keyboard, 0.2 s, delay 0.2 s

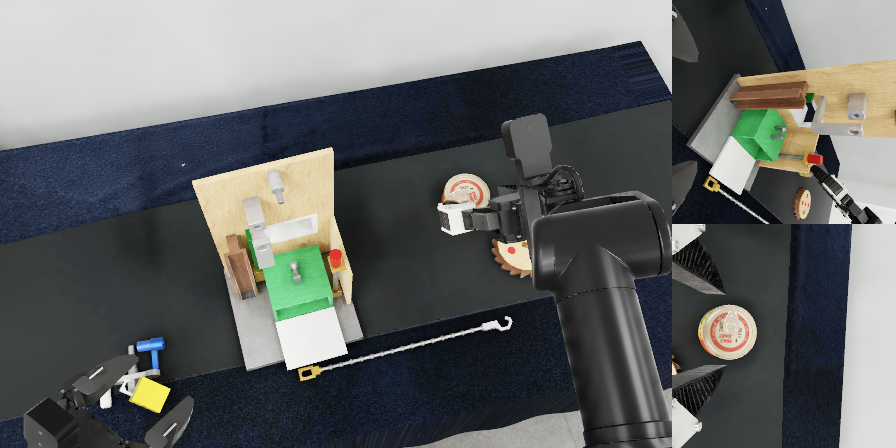R 218 952 512, -15 82 55, 97 0 25, 83. L -217 872 216, 51 42 75, 82 0 -57, 84. Camera 1007, 0 90 44, 100 0 0

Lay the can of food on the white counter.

R> a1 f7 w6
